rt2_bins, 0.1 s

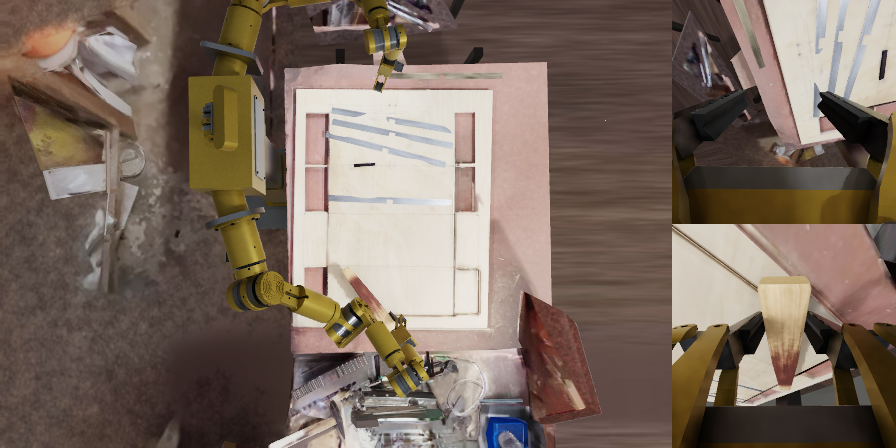R 416 -589 75, -20 27 -94, -80 -59 0, 47. L 414 258 207, -7 4 -100, -32 -95 -1, 90. Camera 278 -312 2025, -2 4 -100, 100 -2 -2

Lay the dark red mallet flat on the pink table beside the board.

0 126 143 139 128 129 139 249 128 128 128 128 128 128 0
